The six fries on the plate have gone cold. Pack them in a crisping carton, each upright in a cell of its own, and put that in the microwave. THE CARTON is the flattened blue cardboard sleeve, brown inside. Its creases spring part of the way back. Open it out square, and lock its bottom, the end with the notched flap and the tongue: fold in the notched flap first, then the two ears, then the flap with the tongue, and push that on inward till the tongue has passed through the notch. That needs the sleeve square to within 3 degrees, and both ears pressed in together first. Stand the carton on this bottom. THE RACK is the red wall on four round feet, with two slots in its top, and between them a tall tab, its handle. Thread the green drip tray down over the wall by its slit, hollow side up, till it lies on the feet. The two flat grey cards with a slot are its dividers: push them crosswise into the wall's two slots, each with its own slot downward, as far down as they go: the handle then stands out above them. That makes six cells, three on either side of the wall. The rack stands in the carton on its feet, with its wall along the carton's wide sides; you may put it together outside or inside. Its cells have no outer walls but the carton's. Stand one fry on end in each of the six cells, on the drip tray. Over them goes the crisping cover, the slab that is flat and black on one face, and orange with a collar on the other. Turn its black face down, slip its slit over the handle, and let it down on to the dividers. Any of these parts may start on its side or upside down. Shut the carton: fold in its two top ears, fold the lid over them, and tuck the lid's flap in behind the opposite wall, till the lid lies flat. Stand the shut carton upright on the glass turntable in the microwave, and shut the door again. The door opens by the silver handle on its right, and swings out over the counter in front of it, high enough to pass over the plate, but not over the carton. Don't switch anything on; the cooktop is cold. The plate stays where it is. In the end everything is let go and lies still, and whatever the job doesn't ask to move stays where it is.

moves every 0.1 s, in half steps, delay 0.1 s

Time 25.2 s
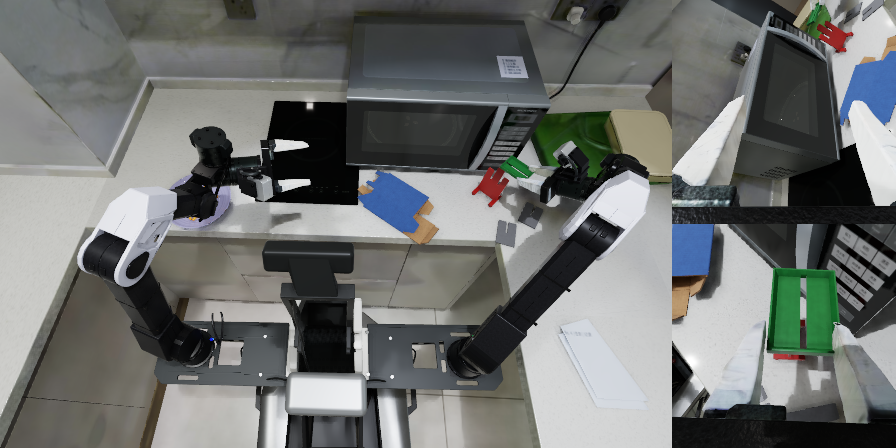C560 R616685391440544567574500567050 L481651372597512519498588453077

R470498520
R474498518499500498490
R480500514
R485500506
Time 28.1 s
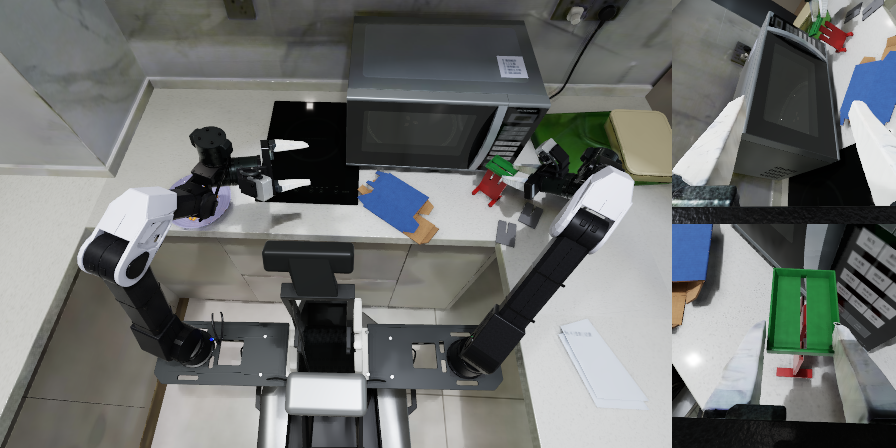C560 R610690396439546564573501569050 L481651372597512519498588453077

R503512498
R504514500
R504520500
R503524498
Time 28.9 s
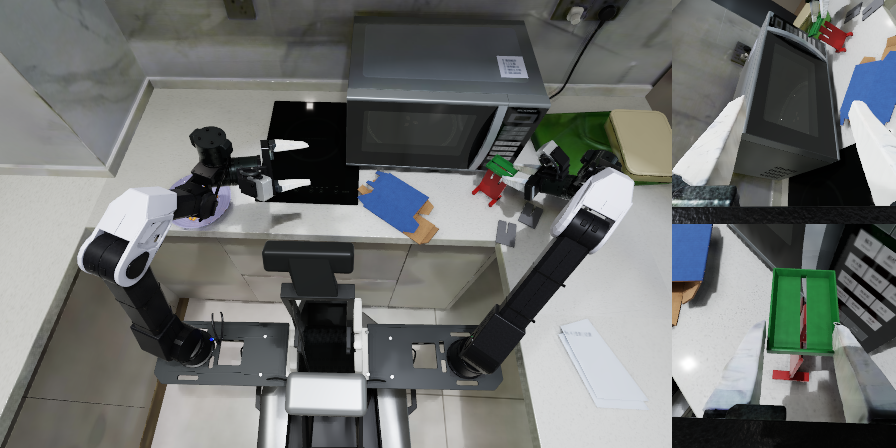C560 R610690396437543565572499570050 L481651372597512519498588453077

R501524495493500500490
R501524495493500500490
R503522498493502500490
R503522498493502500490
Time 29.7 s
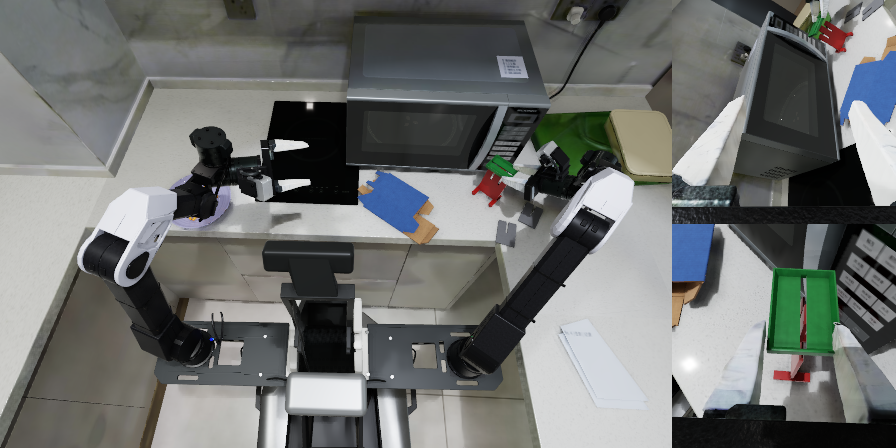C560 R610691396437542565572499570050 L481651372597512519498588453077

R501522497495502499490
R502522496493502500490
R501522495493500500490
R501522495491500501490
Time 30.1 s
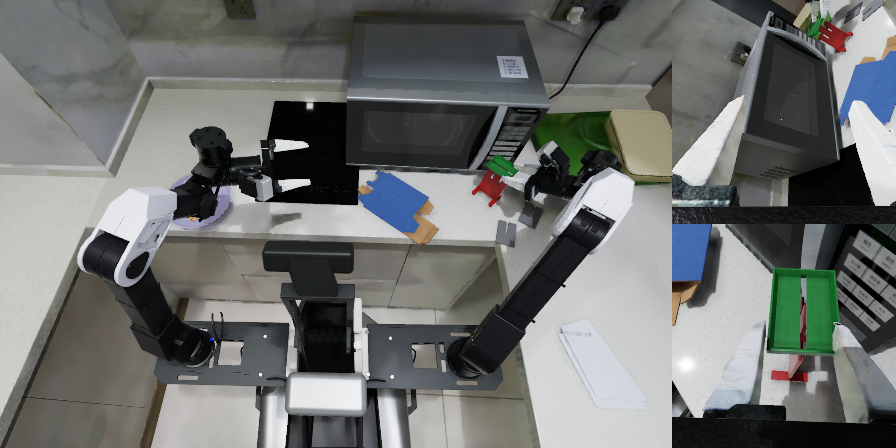C560 R610690396437542566572498570050 L481651372597512519498588453077

R501522497493502500490
R502522499495502499490
R501522495493500500490
R501522495491500501490
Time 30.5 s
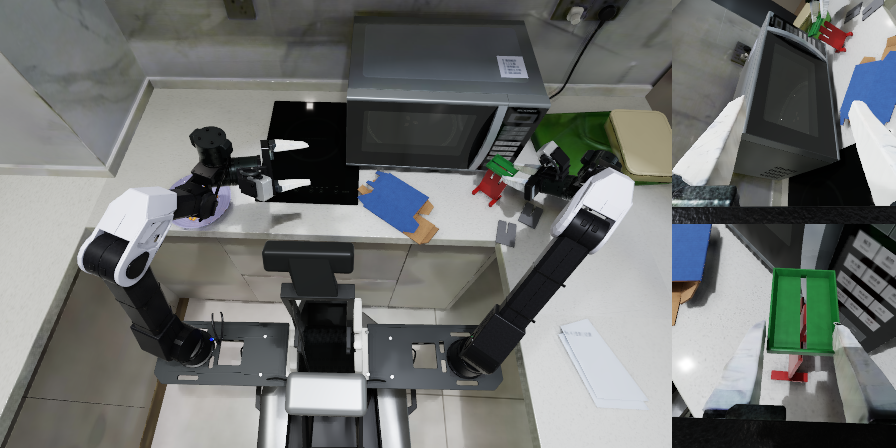C560 R610690396437542566572498570050 L481651372597512519498588453077

R502522496493502500490
R503522498495502499490
R502522496493502500490
R501522495491502501490
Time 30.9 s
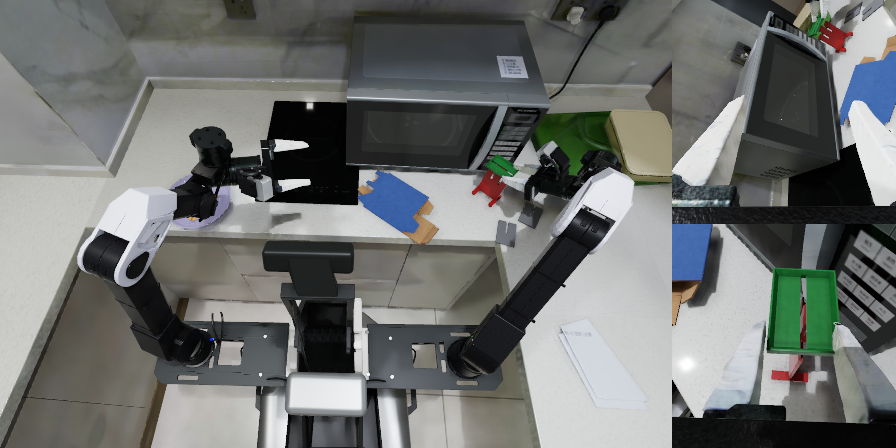C560 R610690396437542565572498570050 L481651372597512519498588453077

R500522496493500500490
R500512496493500500490
R502502496492502498490
R503494498495502496490
R503484498
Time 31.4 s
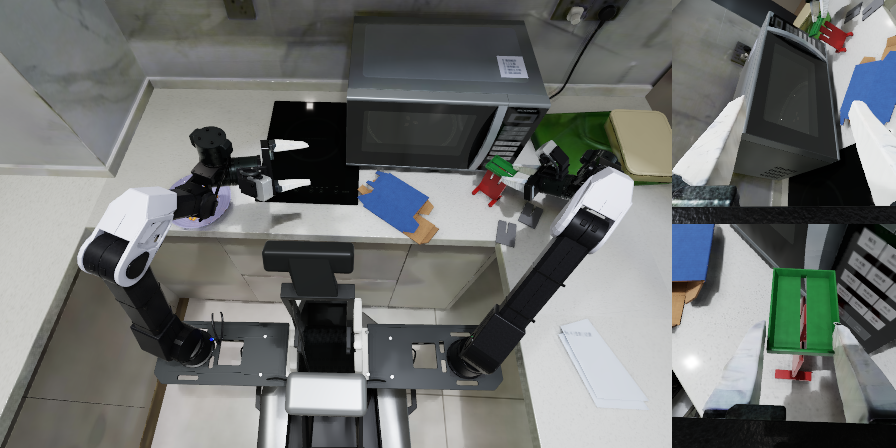C560 R610691396437544564572500570050 L481651372597512519498588453077

R504486500
R503488501
R501490502
R501488502
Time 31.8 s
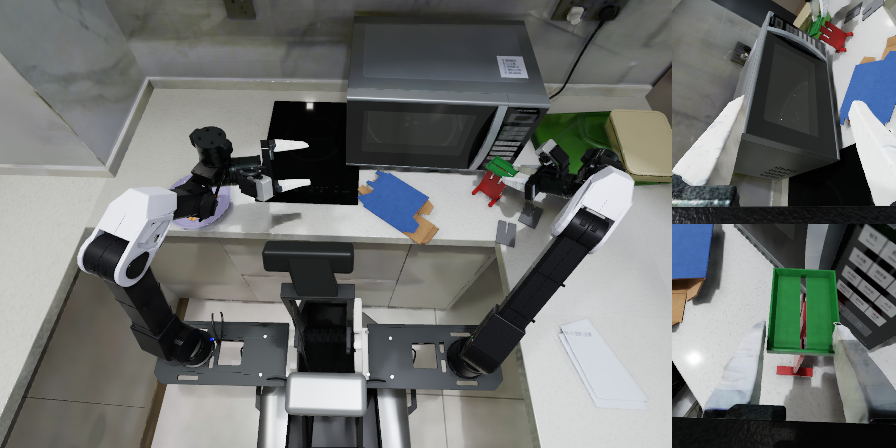C560 R610690396438546564572501569050 L481651372597512519498588453077

R501488502
R501488502
R501490502
R501490502
R501492502
R500494500
R500494500
R500496500
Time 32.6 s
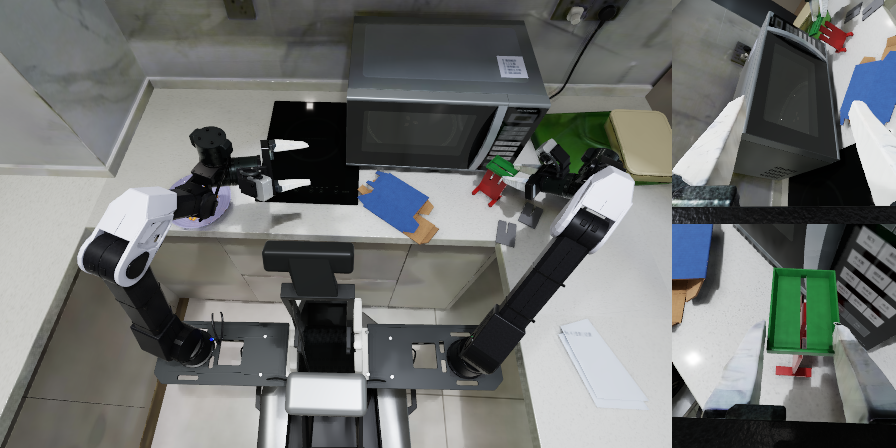C560 R610690396438546564572501569050 L481651372597512519498588453077

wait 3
R499500503
R500500504499500498490
R499506503
R498514501
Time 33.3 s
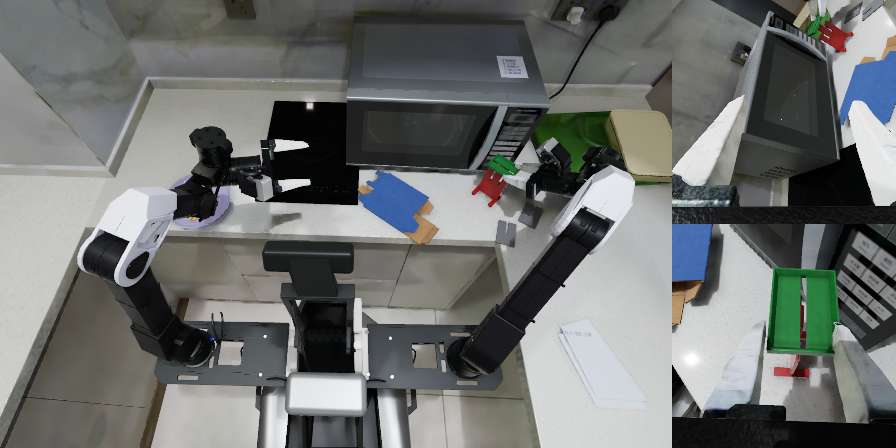C560 R610689396439546564572500569050 L481651372597512519498588453077

R498520501
R497522499
R497524499
R499524498
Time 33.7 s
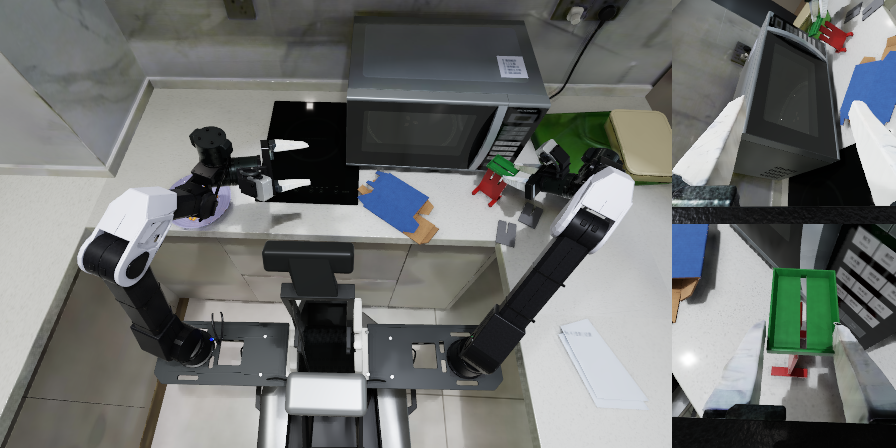C560 R610691396439546565572499569050 L481651372597512519498588453077

R499518498
R499512498
R497508499
R497508499
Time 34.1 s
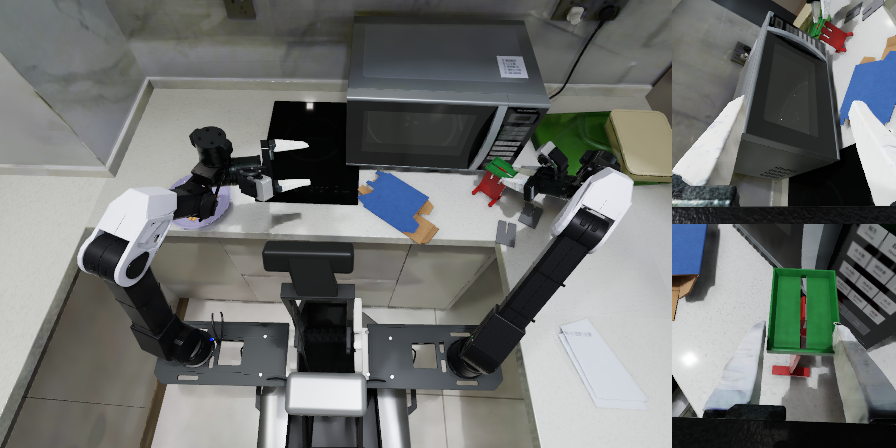C560 R610692396439546565572499569050 L481651372597512519498588453077

R497508499
R497508499
R500506500
R500504500
hold
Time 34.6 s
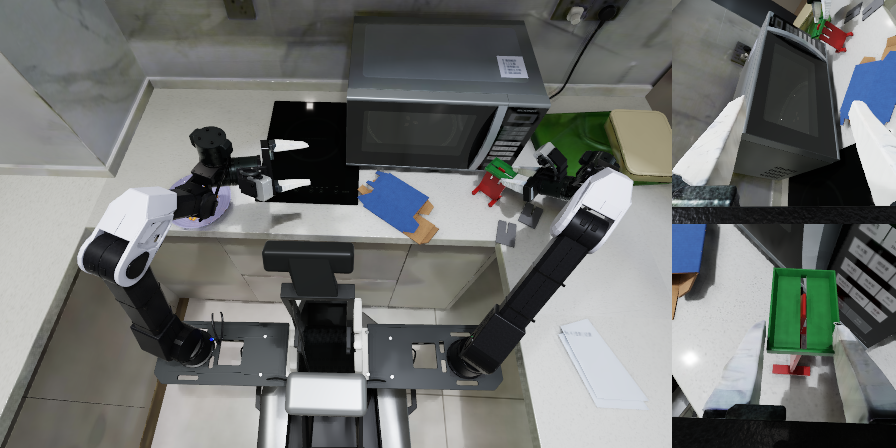C560 R610693396439546564572500569050 L481651372597512519498588453077

hold
hold
R499506498
R499514498
R498520497
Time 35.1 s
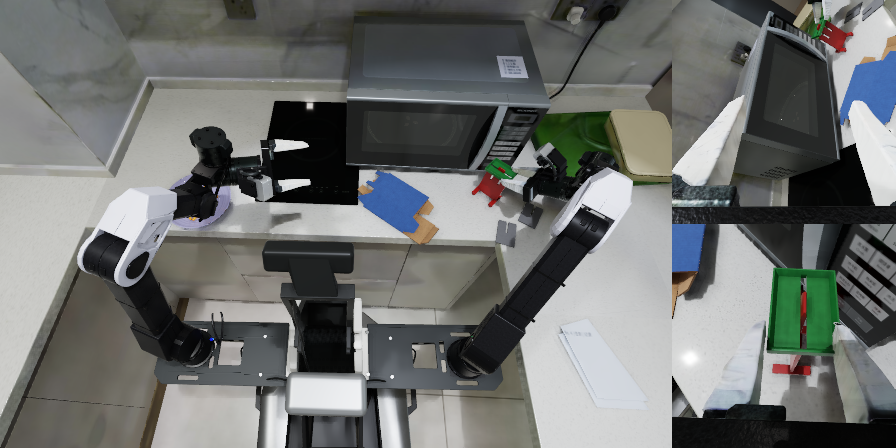C560 R610694396439546564572500569050 L481651372597512519498588453077

R499524498
R499530498
R500536500
R499546498
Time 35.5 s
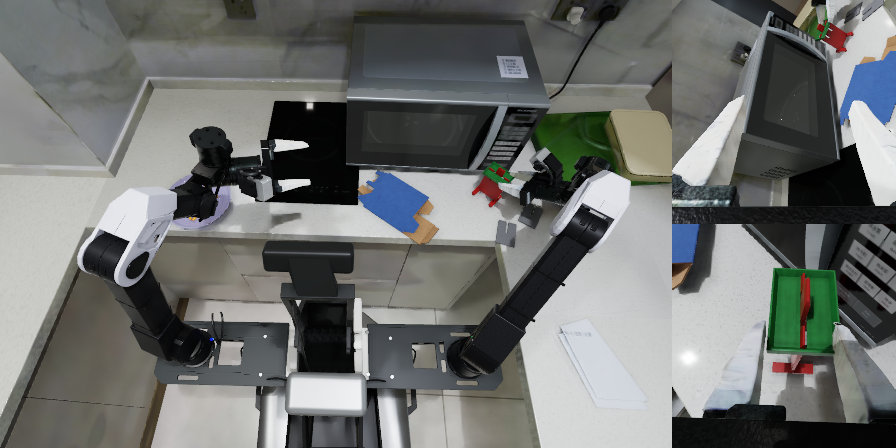C560 R610697396439546564572499569050 L481651372597512519498588453077

R499552498
R498556497
R499552498
R499536498
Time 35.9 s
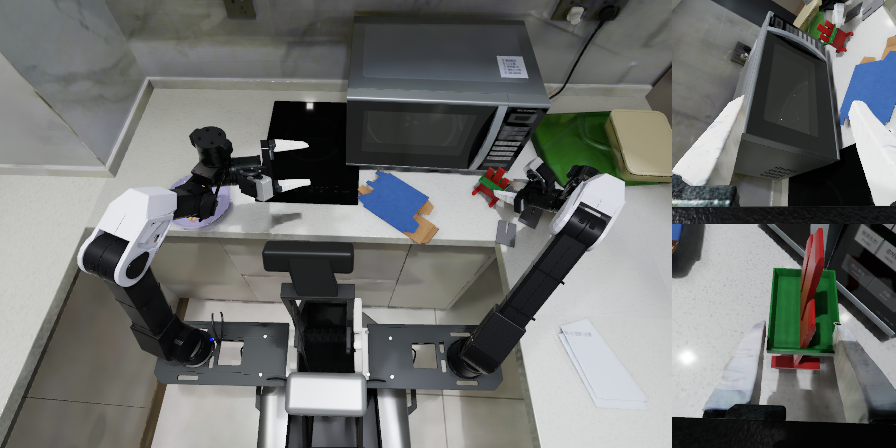C560 R610707396439546564572500569050 L481651372597512519498588453077

R499530498
R499528498
R499526498
R497522499
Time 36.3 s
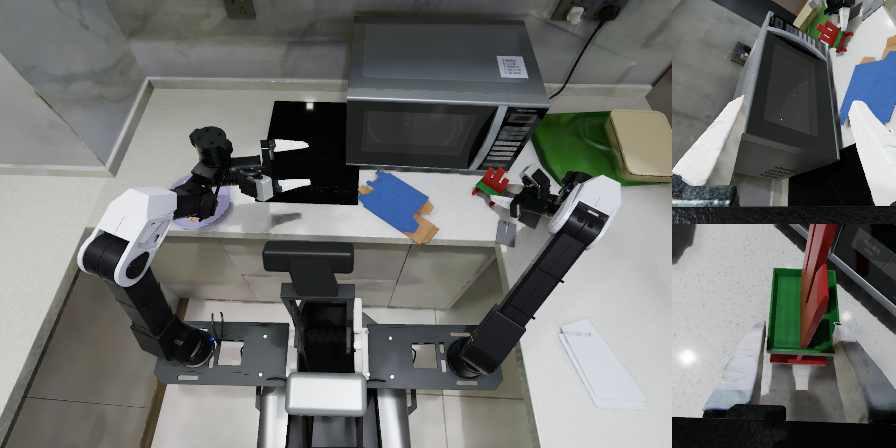C560 R610713396439546564572500569050 L481651372597512519498588453077

R497518499
R499516498
R499516498
R500518500
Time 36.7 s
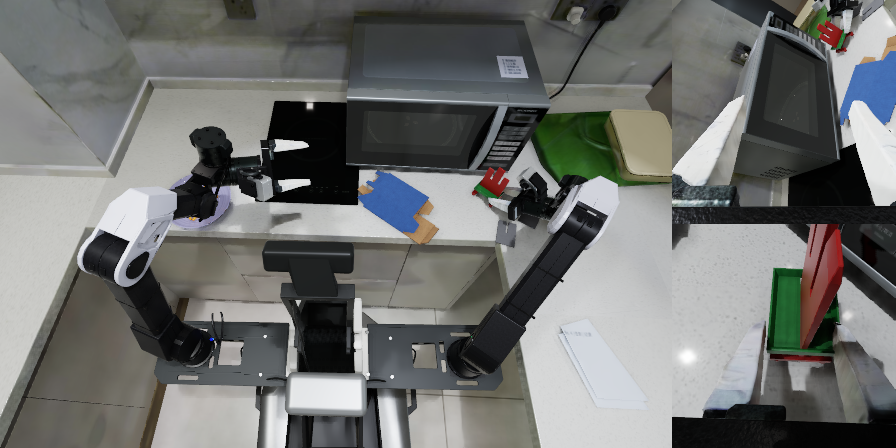C560 R610716396439546564572500569050 L481651372597512519498588453077

R500514500
R499508498
hold
hold
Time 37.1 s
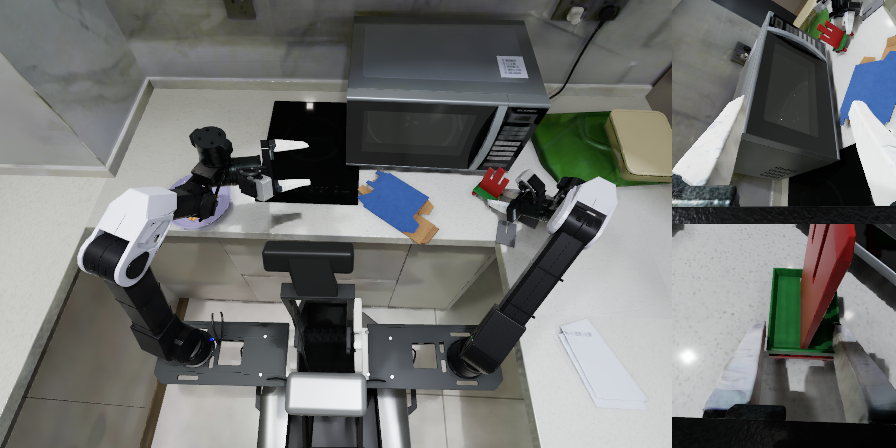C560 R610718396439546564572501569050 L481651372597512519498588453077

hold
R500504500
R500508500
R500508500500500500523
R499506498500500500523
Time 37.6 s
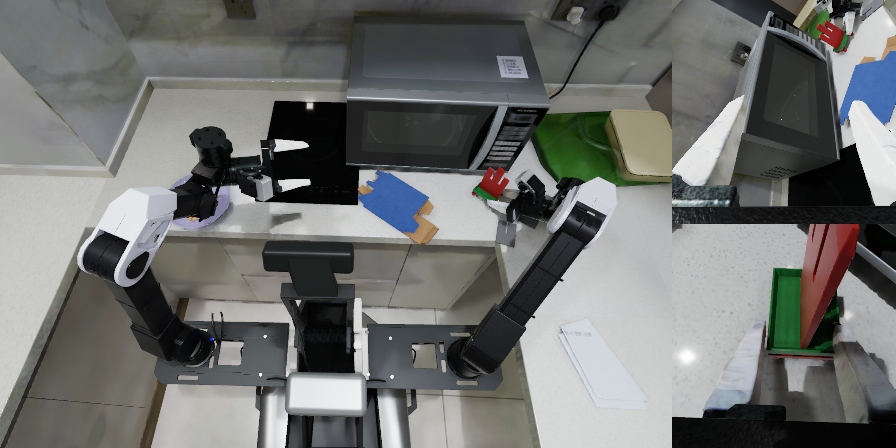C560 R610718396439546564572500569054 L481651372597512519498588453077

R499502498500500500515
hold
hold
hold
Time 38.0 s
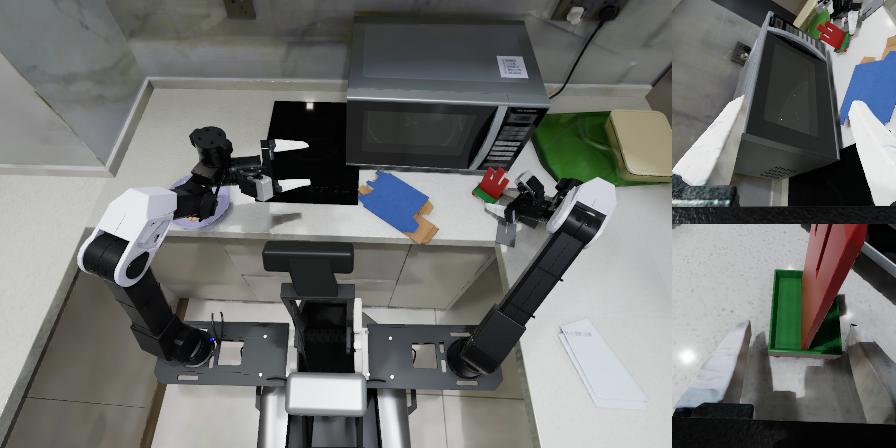C560 R610719396439546564572500569072 L481651372597512519498588453077

hold
R516484484
R533470466
R547434462
R548404464
R532428483
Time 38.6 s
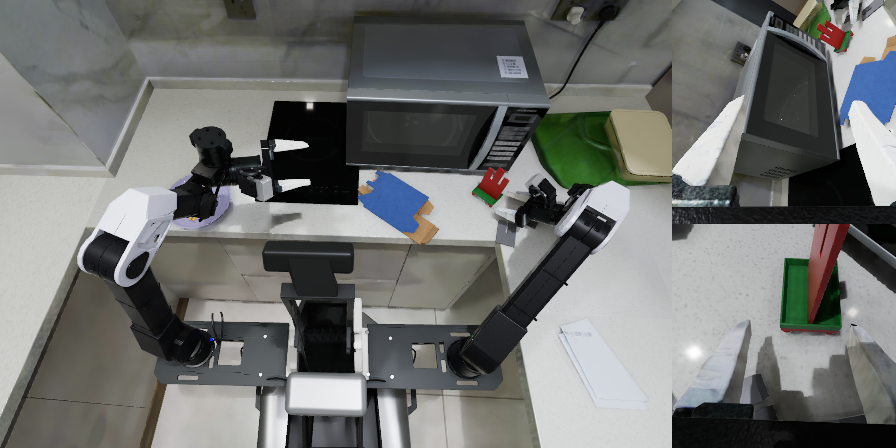C560 R614713389438547562572503570072 L481651372597512519498588453077

R515464498
R503492501
hold
hold
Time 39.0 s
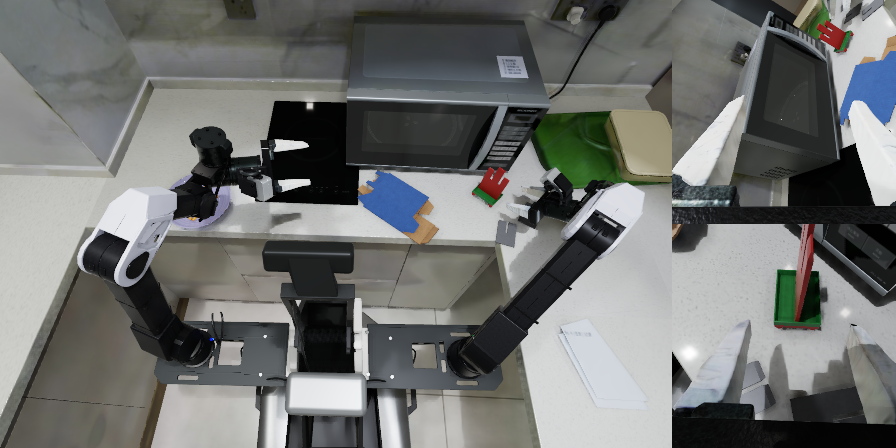C560 R618706388439547564573500569072 L481651372597512519498588453077

R505500497494514501500
R509502492486530499500
R511498487485534495500
R512488488489534493500
R512488488487536494500
